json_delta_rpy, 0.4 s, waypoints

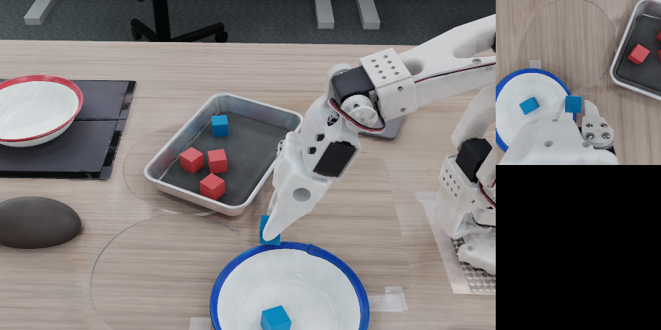R 220 32 63, 38 8 -92, -6 -99 -11, 19. Camera 233 410 465, 2 -75 -66, -100 -3 0

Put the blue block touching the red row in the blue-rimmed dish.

{"arm": {"position": {"x": -16.0, "y": 40.6, "z": -3.3}, "rotation": {"roll": -0.2, "pitch": -0.5, "yaw": 10.2}, "grip": 0.00}}
